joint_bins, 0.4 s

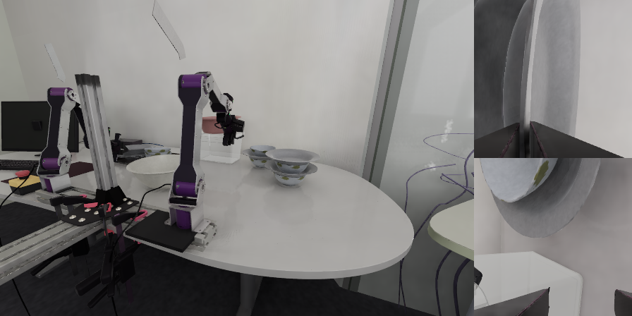R joints 10 105 80 -19 4 95, 500 -216 179, 71 5 -71, -70 -5 -71, 34. L joints 25 113 40 51 10 -86, 441 464 85, 90 24 -36, 35 8 93, 3. Camera -372 -583 348, 90 36 -27, 37 -93 0

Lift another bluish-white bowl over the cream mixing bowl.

111 164 187 86 129 131 102 128 129 128 128 127 128 52
